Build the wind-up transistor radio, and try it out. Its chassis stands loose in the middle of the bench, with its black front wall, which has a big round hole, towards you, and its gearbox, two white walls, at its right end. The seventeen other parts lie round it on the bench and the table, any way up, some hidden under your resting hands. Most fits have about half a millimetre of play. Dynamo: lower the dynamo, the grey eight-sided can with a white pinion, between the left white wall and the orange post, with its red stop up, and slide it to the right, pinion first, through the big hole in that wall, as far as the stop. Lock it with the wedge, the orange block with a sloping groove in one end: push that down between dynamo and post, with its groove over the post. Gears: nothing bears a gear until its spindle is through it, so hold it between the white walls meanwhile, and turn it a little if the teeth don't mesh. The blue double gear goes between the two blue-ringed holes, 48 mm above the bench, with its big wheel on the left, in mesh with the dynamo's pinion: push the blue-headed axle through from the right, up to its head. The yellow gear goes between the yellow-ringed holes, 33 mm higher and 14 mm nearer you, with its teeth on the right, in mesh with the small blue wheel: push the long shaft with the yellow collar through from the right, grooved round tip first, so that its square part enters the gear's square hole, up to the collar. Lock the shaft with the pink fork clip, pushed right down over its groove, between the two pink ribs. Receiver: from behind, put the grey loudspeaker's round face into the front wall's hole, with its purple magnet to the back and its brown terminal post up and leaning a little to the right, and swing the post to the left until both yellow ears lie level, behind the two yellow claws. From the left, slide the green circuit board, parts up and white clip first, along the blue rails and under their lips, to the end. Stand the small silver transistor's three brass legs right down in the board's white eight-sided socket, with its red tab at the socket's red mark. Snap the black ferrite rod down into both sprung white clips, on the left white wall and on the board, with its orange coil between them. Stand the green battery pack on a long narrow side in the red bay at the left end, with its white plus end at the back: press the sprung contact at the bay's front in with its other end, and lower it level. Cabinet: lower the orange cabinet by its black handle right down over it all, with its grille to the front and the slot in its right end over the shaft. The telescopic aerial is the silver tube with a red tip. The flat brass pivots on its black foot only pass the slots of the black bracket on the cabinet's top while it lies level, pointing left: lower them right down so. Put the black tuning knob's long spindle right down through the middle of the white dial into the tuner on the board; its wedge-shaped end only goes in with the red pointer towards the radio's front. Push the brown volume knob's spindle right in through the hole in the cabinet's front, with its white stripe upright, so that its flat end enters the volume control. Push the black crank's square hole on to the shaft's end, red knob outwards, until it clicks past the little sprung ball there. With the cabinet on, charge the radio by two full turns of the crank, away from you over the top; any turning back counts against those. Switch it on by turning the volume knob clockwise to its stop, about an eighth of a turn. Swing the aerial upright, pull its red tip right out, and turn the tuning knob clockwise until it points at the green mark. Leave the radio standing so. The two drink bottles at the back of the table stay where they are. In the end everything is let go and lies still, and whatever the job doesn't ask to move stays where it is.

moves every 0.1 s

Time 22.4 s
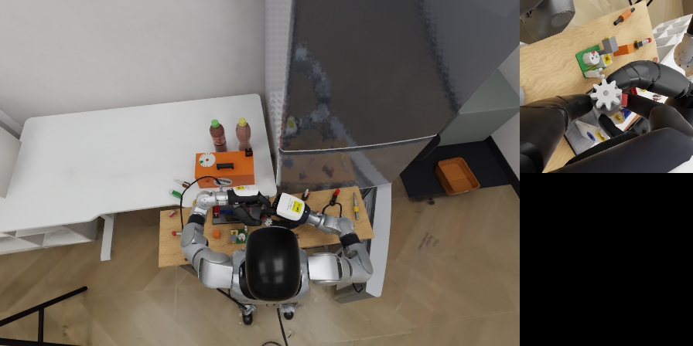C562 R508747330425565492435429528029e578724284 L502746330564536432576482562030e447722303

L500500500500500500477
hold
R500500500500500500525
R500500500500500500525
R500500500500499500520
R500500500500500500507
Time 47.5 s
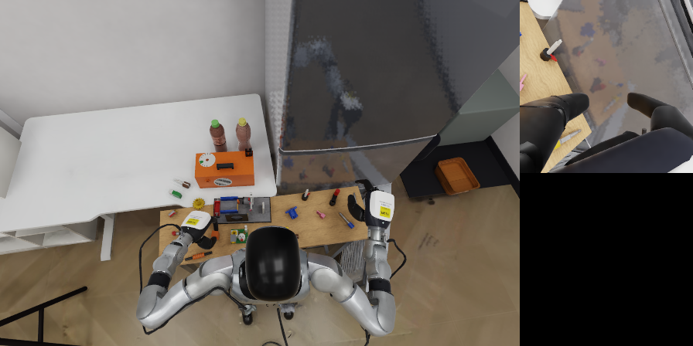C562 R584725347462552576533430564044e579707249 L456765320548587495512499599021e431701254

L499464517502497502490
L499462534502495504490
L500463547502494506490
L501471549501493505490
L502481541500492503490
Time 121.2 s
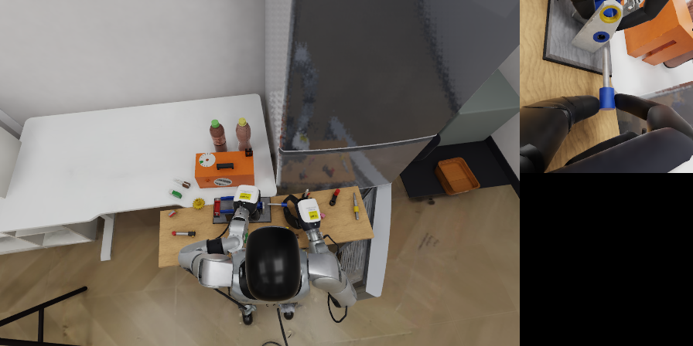C562 R527768350432553550505434575016e565733267 L498765349537592513502485599028e446727293

L500505501
L500503501
hold
hold
hold
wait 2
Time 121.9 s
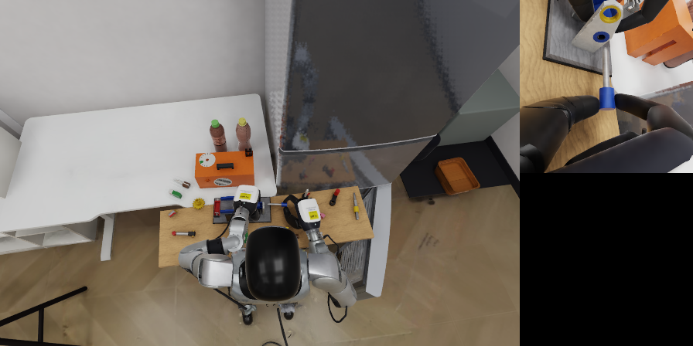C562 R527768350432553550505434575016e565733267 L498766349537592513502485599028e446727293

hold
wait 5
R497501499499499497490
R494501499497498494490
R494500499497498494490
R494499499498499496490
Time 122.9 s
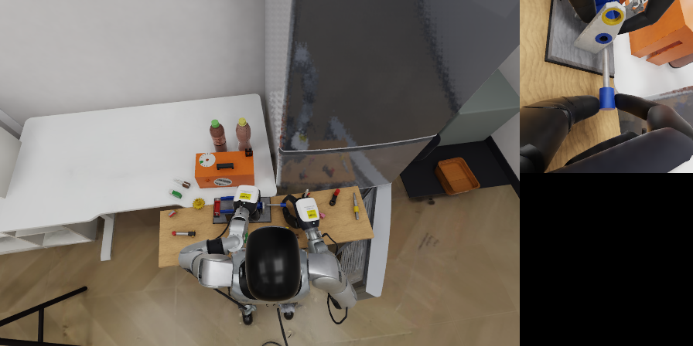C562 R526768350434557548501437577016e565733266 L498766349537592513502485599028e446727293

R494500500
R495501500
R496501499
R497500499
R498500499
R498500499
R498500499
hold
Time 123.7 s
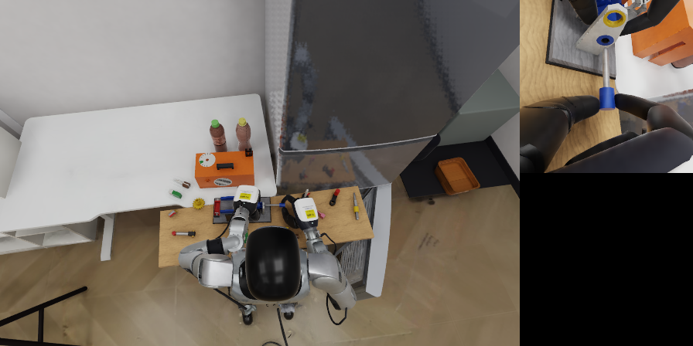C562 R525768350434559548501437578016e565733265 L498766349537592513502485599028e446727293

hold
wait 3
R499500500503502495490
R498501500506504490490
R498501500505503491490
R497500500503502495490
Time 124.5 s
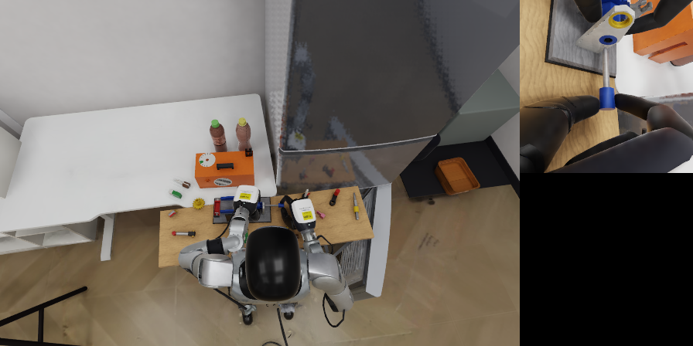C562 R524768350441561552497434575016e563733264 L498766349537592513502486599028e446727293

R497500500
R496500500
R496500500
R494500500
R493500499
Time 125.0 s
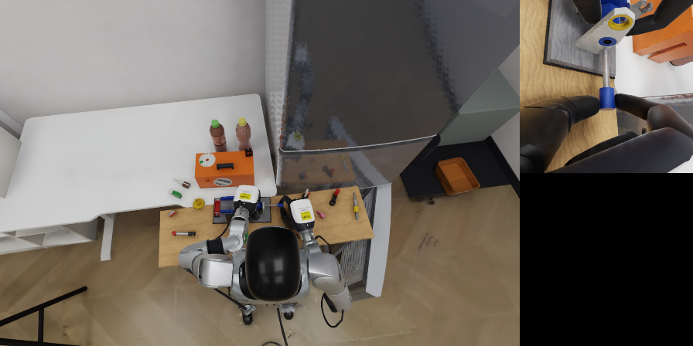C562 R523768350442561554498433574016e562734264 L498766349537592513502486599028e446727293

R491500499
R489500498
R500500500500500500490
R500500500
R497500499
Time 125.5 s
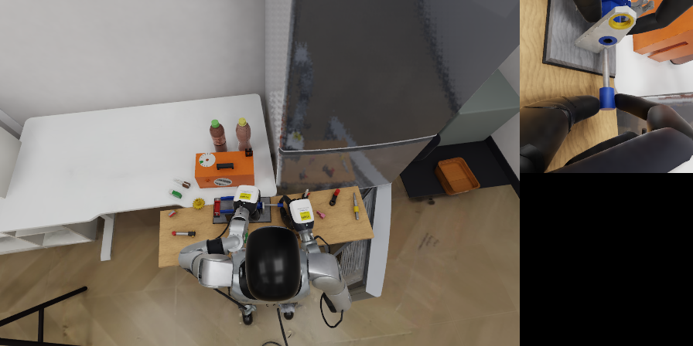C562 R523769350443562554497433574016e561734263 L498766349537592513502486599028e446727293

R498500500
R498500500
R499499499499500500490
R499499499497500499490
R500498498496500497490
R501498499496499497490
R501498499498499498490
